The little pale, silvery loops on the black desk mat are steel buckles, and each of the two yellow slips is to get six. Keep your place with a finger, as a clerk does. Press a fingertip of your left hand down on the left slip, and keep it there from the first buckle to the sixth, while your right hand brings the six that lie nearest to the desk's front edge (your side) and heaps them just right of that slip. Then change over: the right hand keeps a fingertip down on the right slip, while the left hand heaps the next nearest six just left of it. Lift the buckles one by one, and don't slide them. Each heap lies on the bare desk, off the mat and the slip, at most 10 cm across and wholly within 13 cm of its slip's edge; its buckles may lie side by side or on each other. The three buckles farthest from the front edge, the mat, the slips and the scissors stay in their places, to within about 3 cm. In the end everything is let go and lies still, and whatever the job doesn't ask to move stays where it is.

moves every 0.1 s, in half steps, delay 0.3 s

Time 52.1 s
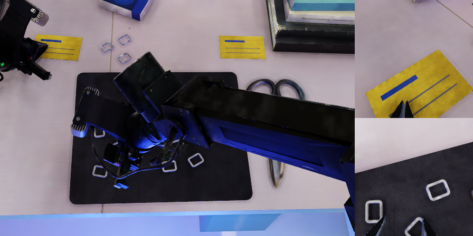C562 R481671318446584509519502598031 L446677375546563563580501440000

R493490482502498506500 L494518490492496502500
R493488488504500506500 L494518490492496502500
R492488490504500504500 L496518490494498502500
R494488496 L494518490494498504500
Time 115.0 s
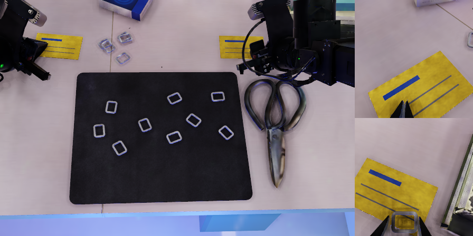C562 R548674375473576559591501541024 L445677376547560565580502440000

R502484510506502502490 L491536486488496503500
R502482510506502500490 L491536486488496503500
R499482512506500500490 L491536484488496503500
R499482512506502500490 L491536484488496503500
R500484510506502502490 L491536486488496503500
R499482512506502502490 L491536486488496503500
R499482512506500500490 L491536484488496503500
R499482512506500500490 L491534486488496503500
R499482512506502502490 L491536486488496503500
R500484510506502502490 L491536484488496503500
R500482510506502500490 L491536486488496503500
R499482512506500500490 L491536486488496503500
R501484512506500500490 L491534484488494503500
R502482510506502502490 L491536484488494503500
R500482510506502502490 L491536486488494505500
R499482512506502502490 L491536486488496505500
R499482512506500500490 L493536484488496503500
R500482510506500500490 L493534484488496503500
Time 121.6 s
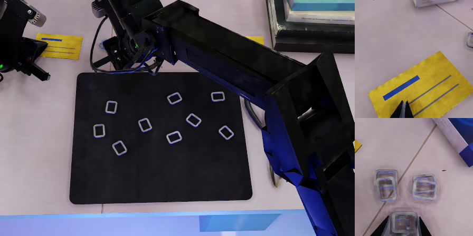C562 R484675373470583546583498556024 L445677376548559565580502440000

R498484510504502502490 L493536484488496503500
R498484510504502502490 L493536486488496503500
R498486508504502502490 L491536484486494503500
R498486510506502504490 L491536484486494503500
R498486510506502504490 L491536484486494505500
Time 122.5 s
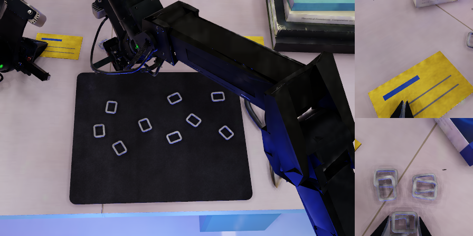C562 R484675373470584546583498556024 L445677376548559565580502440000

R496482510504502502490 L491536486488494503500
R498482510506502502490 L493536484486496503500
R498486510504502502490 L493534484486496503500
R498486510504502502490 L491536484486494503500
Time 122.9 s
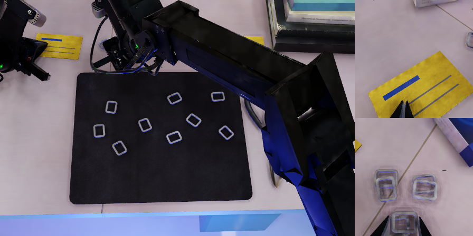C562 R484674373470583546583499556024 L445677376548559565580502440000

R498484510506502502490 L491536484486494503500
R498486508504504502490 L491536486488494505500
R498486510504504502490 L491536484488496503500
R498486510506502502490 L493534484488496503500
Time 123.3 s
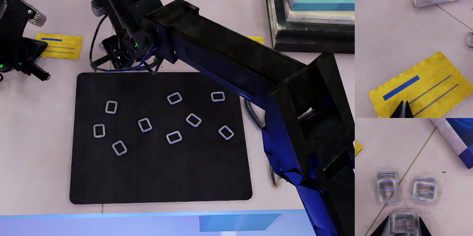C562 R484674373470583546583499556024 L445677376548559565580502440000

R498486510506502502490 L493536484488494503500
R498486510506502502490 L491536486488494503500
R498484510506502502490 L491536486486494503500
R498484510506502502490 L493536484486496503500
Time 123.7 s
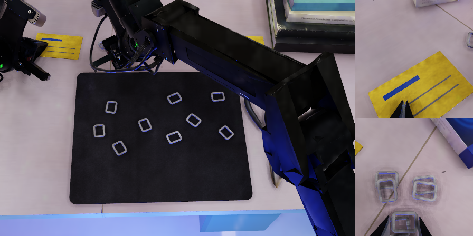C562 R484675373470584546583499556024 L445677376548559565580502440000

R498484510506502502490 L491536484486496503500
R498482510506504504490 L491536484488494505500
R498484508 L491536484488494503500
R498486508 L491536486488494503500
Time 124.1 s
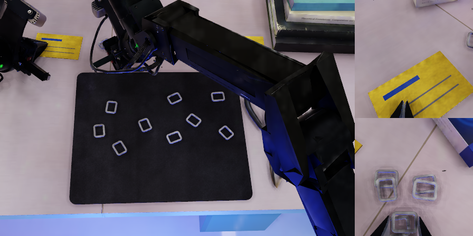C562 R484675373470583547583498556024 L445677376548559565580502440000

R498482508 L493536484486496503500
R498482508 L493534484486496503500
R496488504 L491536484486494503500
R492492500 L491536484488494503500
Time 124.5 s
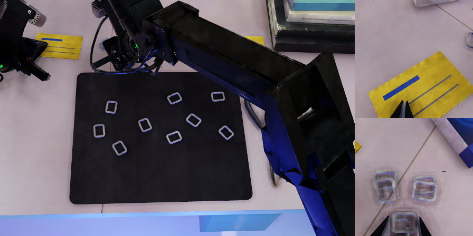C562 R484675373470583547583498556024 L445677376548559565580502440000

R490492500 L491536486488494503500
R492490500502500502514 L491536486488496503500
R496490502502500502510 L491536484488496503500
R500490504502502502506 L491534484486494503500
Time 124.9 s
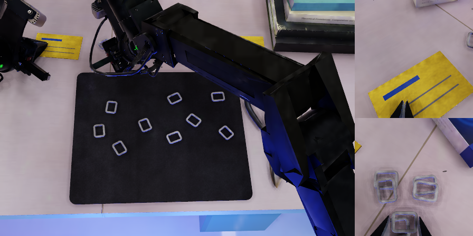C562 R483675373470583548583498555024 L445677376548559565580502440000

R500490504 L491534486486494503500
R498490504 L491536484486494503500
R498490504 L491536484488494505500
R500490504 L491536484488496505500
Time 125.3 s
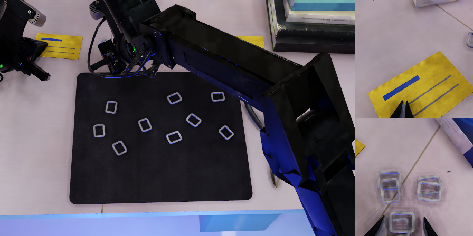C562 R483675372470583548583498555032 L445677376548559565580502440000

R500490504 L493536484488496503500
R500490504 L493536484486494503500
R500490504 L491536486486494503500
R498490504 L491536484488494503500
R500490504 L493536484488496503500
R500490502 L491536484488496503500
R500492502 L491536484486494503500
R498492504 L491536486486494503500
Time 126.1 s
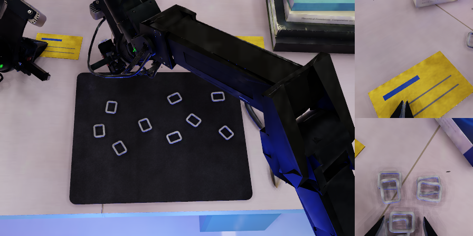C562 R483675372470583548583498555032 L445677376548559565580502440000

R498492504 L491536484486494503500
R498490504 L491536484488496505500
R498490504 L491536484488496503500
R498492504 L491536484486494503500
R498492504 L491536486486494503500
R498490504 L491536484486494503500
R498492504 L491536484488494503500
R498492504 L491536484488494503500
R498490504 L491536486488496503500
R498490504 L493536484486496503500
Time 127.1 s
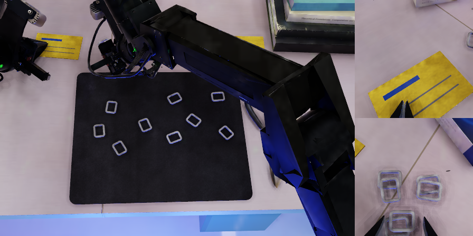C562 R483675372470583548583498555032 L445677376548559565580502440000

R498492504 L491536484486494503500
R498492504 L491536484486494503500
R498490504 L491536486486494505500
R498492504 L491536484488494503500
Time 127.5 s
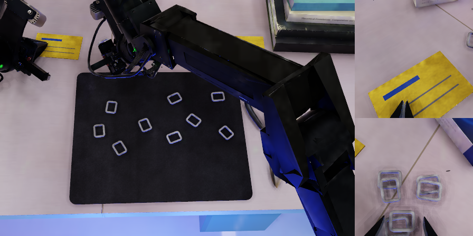C562 R483675372470583548583498555032 L445677376548559565580502440000

R498492504 L491536484488496503500
R498490504 L493534484488496503500
R498490504 L491536484486494503500
R498490504 L491536484486494503500
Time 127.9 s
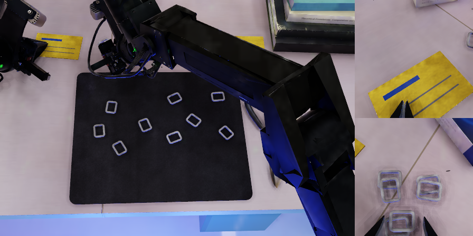C562 R483675372470583548583498555032 L445677376548559565580502440000

R498478504 L494510492492498502500
R498466504 L498486498498500500500
R520464505504502502500 L511472479494506504540
R540466504506506502500 L526456461492512508540
R554478509506506502500 L537470446490514508529
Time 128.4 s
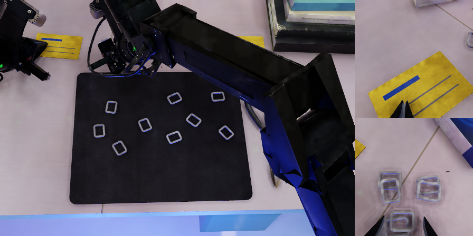C562 R483673372470583548584499555032 L445677375548560564580501440000

R558486511508506504500 L545492434488514507510
R559492513508506504500 L546508428486510507500
R535490512506502504500 L526508451490506506500
R534490510506500504467 L526506455492506506500
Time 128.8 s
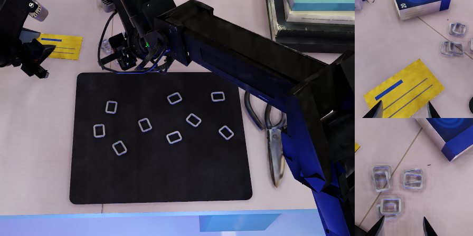C562 R491669372471581551586498552032 L451668368551563559575502433039

R542494504506500502467 L533510444490506508500
R556496509506504502482 L539508434490508510500
R538492510506502502500 L528508453492506506500
R538492510506502504500 L522512455492504506500
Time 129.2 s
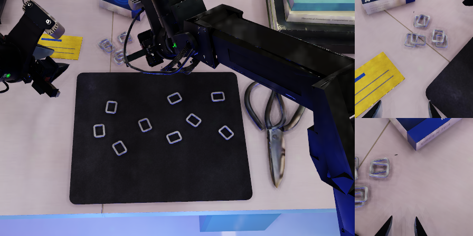C562 R500669372471580553587499550000 L457667358551567554571502430039

R546494508506502504500 L529514443490506508500
R556496509506502504500 L541512432488508507500
R536496508506502502500 L528510453490506506500
R536496508506502502500 L522514453490504508500
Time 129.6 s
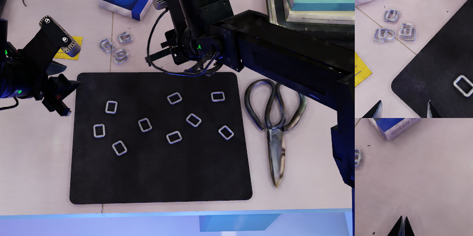C562 R510669374472578556589499546000 L464667349552570549566502425039

R546496508508502502500 L529518441490506508500
R558496509508502504500 L539516432490508508500
R536494510506500502500 L522514455492504506500
R542496510506502502500 L518516459490504508500
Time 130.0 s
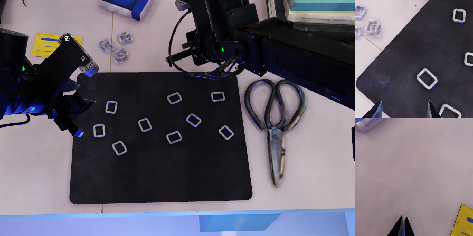C562 R521670374472576558590499544000 L473667338553574542560501420039

R554498507506502502500 L524520449488506509500
R554500507506502504500 L527520447488508509500
R554498511506502502500 L518520457492502506500
R546498510 L512520469494498506500
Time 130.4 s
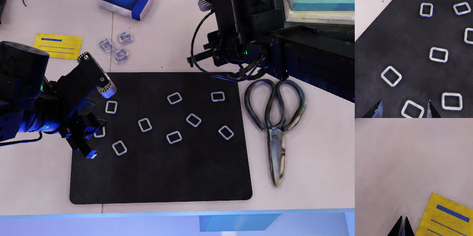C562 R531670375473575561591500541000 L479668330554577536555500417039

R536498506 L507518476496496504500
R530498505 L507514480
R520498505 L503514486
R516500503 L500514492
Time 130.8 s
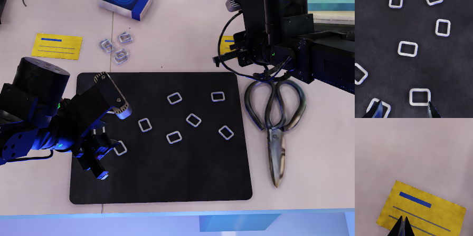C562 R540671377474574562592500539000 L482669324553578533554499416039

R514500503 L498514494
R514500503 L498516494
R514500505 L498516494
R512500505 L498516494
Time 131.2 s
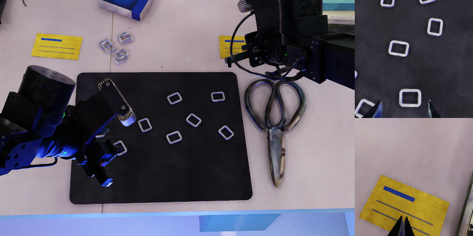C562 R545671377473574562592500539000 L483670323553578534555499416039

R512500505 L498518494
R508500502 L496518494
L494516494
L494514496
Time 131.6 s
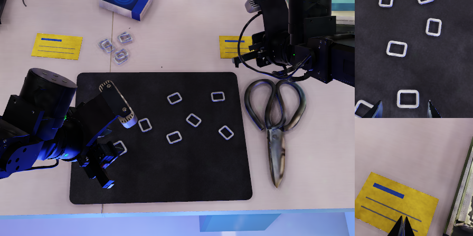C562 R547671377473573562592500539000 L484671323553578534555499416039

L496514496
L496514496
L496514496
L494514496
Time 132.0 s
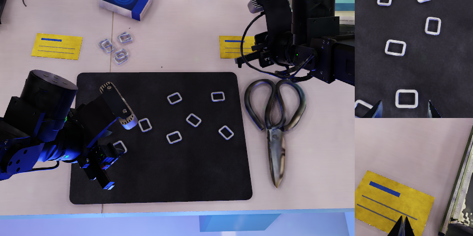C562 R548671377473573562592500540000 L483671322553578534555499416039

L494514496
L496510496
L496508498
L496508498
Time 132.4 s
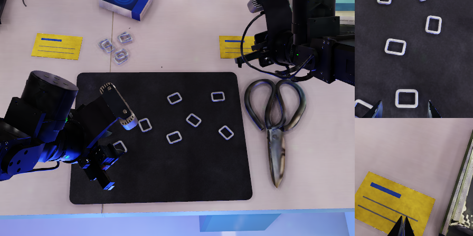C562 R547671377472573563591500540000 L483672322552578534555499417039

L496508496
L496508496
L496508496
L496508498
L496508498
L498508496
L498508496
L498506498
L498506498
L498506498
L498506498
L498506498
L498506498
L498504498
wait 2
R500506498
R502512498
R502514498498500500500
R500516500
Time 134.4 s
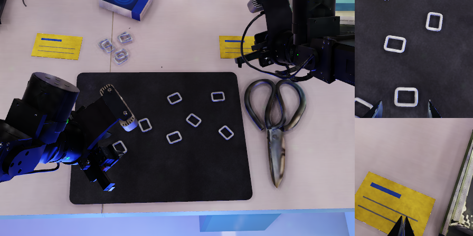C562 R547671377472573563591500540000 L483672322552579534556499417039

R500520498
R500520498498498500500
R500514500
R500510500
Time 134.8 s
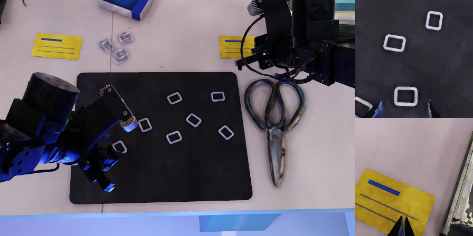C562 R548674377472573562591500540000 L483673322552579533556499417039

R500510500
R500510498
R502512496
R502514494
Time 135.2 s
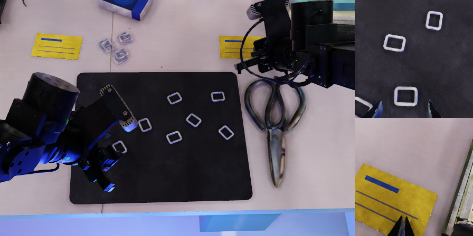C562 R548676377472573562591500541000 L483673322552579533556499417039

R502516494
R502518492
R504520490
R500500500500500500500
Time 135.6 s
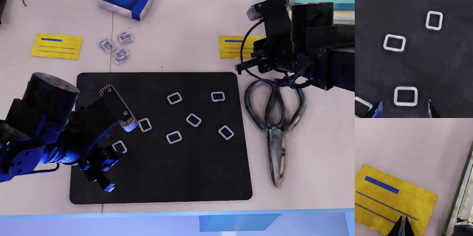C562 R548676377471572563591500541000 L483673322552579533556499417039

hold
hold
hold
R502508496
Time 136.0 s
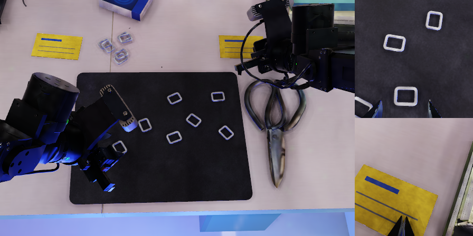C562 R548676377471571564591500542000 L483673322552579533556499417039

R502514494
R504518492
R504520490
R504520490
R504520490
R504520490
R504520490
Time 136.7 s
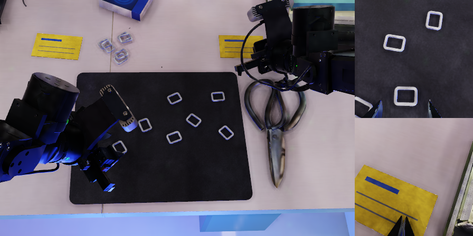C562 R548676377470570565591500542000 L483673322552579533556499417039

R504520490
R504518490
R504518490
R504518490
R502518490 L502504502
R502518490 L506508504500502500500
R502516490 L508510506
R502518490 L510508508
R502518490 L510506508504504498500
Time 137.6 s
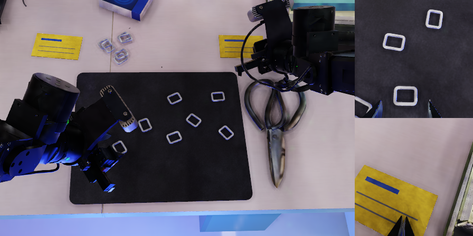C562 R548676377470570565591500542000 L483675321551580532556498417039

R502516490 L510506508504504498500
R502516490 L508504506504504498500
R502518490 L506502504
R502518490 L504504502
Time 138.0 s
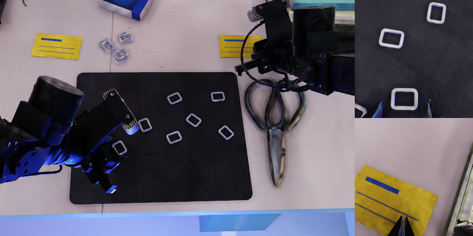C562 R548676377470569565591500542000 L483677322551580532555498417039

R502518490 L500500500500500500500
R502516490 L500500500
R502516490
R503518488
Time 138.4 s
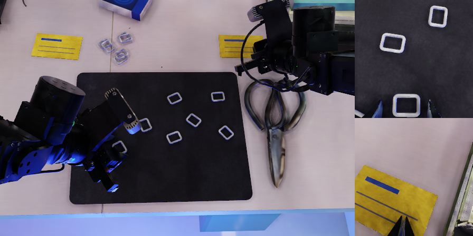C562 R548676377470569565591500542000 L484677323552579533555499416039

R502518490 L500502498500500500460
R502518490 L500502498500500500461
R503518488 L500500498500500500475
R502516490 L500500498500500500477
R502516490 L500500498500500500477
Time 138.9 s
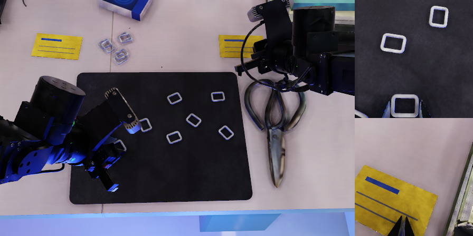C562 R548676377470569565591500542000 L484677323551579533555500416024

R503518488 L500500498500500500477
R503518488
R502518490
R502516490
R503518488494500498500
R503518488494500498500
R502518490494500500500
R503518488494500500500
R503518488494502498500
R503518488492502498500
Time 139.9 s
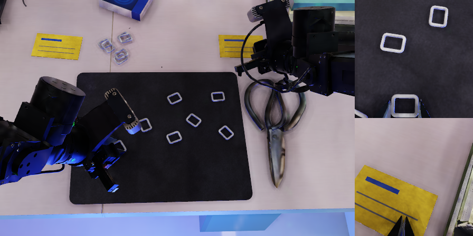C562 R548676378469569566591500542000 L484677323551579533555500416024

R505518488492502498500
R503518488492502498500 L500488500
R503518488492502498500 L500476500
R505518488492502498500 L513464523
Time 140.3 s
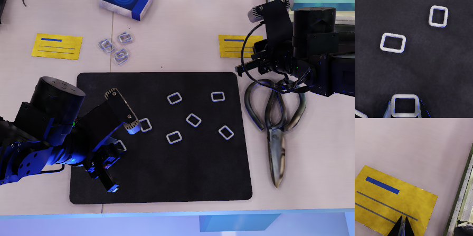C562 R548676378469569566591500542000 L484677323551579533555500416024

R505518488492502498500 L526454547502496498490
R503518488492502498500 L535466562
R503518488492502498500 L535486564
R505518488492502498500 L535492564502496500490
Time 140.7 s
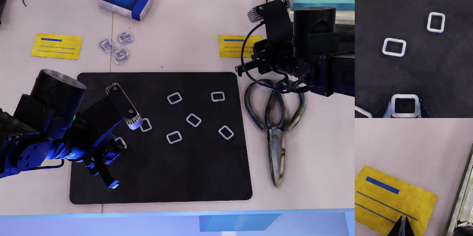C562 R548676378469569566591500542000 L486671326551579533555499417024

R503518488492502498500 L537492568
R503518488492502498500 L539492570502496500490
R505518488492502498500 L537494568502494500490
R505518488492502498500 L537496568
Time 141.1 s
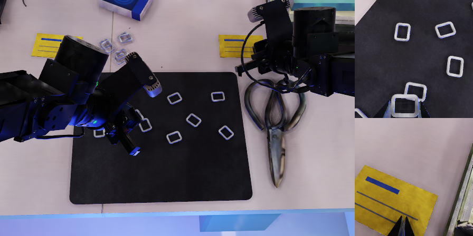C562 R548676378469569566591500542000 L493670338551579534557499418024

R503518488492502498500 L539496570
R503518488492502498500 L537498568502496500490
R505518488492502498500 L535500568
R505518488492502498500 L537500568502496500490
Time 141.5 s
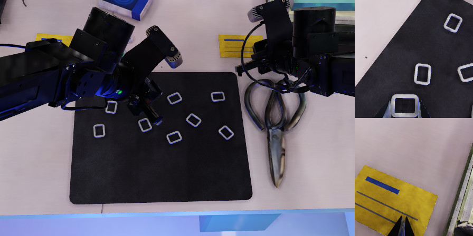C562 R548676378469569566591500542000 L501670351550580535558499419024

R503518488492502498500 L535502566502494498490
R503518488492502498500 L535504564
R505518488492502498500 L531506560
R505518488492502498500 L526506549500496500490
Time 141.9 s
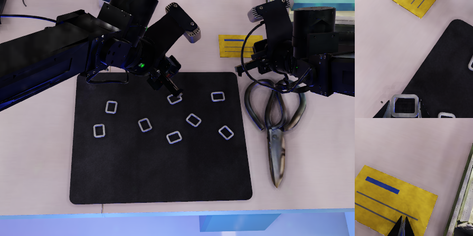C562 R548676378469569566591500542000 L508671363549579536560499420024

R503518488492502498500 L520506539
R503518488492502498500 L513502529
R505518488492502498500 L509506520
R505518488492502498500 L507508518
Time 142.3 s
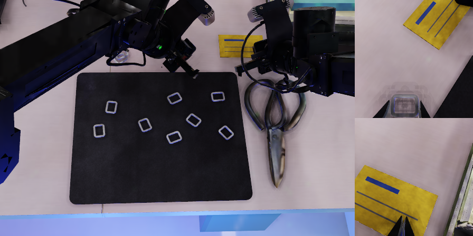C562 R548676378469569566591500542000 L514674373548580536562498421024

R505518488492502498500 L507508518504498500490
R503518488492502498500 L505506516
R503518488492502498500 L507504516
R505518488492502498500 L507504518504496498490
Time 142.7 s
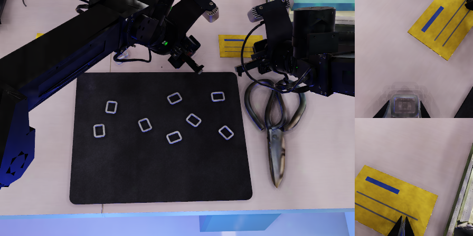C562 R548676378469569566591500542000 L515677375547580536562499422024

R505518488492502498500 L507504516
R503518488492502498500 L503502512504498498514
R503518488492502498500 L502502508502498500508
R505518488492502498500 L500502508502500500505
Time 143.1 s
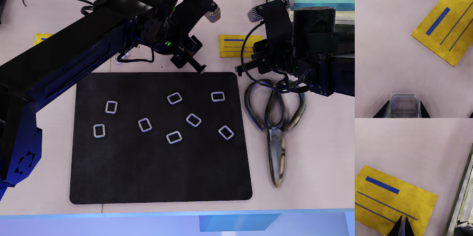C562 R548676378469569566591500542000 L516678377547580537563499422024

R503518488492502498500 L498502506
R503518488492502498500 L498502504
R505518488492502498500 L498502506
R505518488492500498500 L498504506
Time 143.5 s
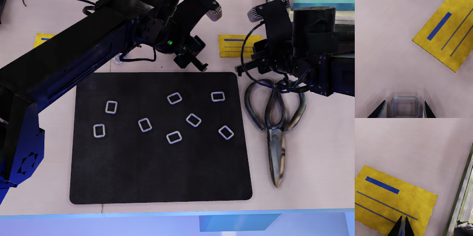C562 R548676378469569566591500542000 L516678378548579538563499422031

R503518488492500498500 L498502506
R503518488492502498500 L498502504
R503518488492502498500 L498502504
R505518488492502498500 L498502504
R505518488492502498500 L498504504
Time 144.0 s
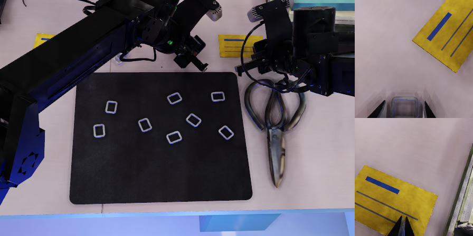C562 R548676378469569566591500542000 L516678378548579538563499422031

R503518488492502498500 L498502504
R503518488492502498500 L498502504
R503518488492502498500 L498504504
R505518488492502498500 L498502504
R505518488492502498500 L498502504
R503518488492502498500 L498502504
R503518488492502500500 L498502504
R503518488492502498500 L498502504
R503518488492500498500 L498502504
R505518488492500498500 L498502504
R503518488492502500500 L498504504
R503518488492502500500 L496504504
R503518488492502498500 L498502504
R503518488492500498500 L498502504
R505518488492500498500 L496502504
R505518488492502498500 L496492504
R503518488492502498500 L496484504
R503518488492502498500 L493468484502504500500
R503518488492502498500 L492456464502510498500
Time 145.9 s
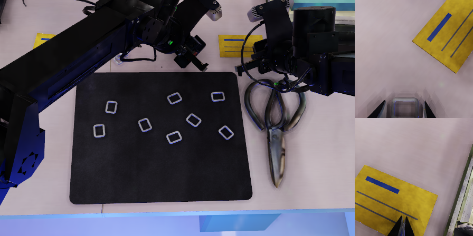C562 R548676378469569566591500542000 L516678377547580537563499422031

R503518488492502498500 L491454447504512496500
R505518488492502498500 L495460440508514494500
R503518488492502498500 L497468440508512494500
R503518488492502498500 L497474440508512494500
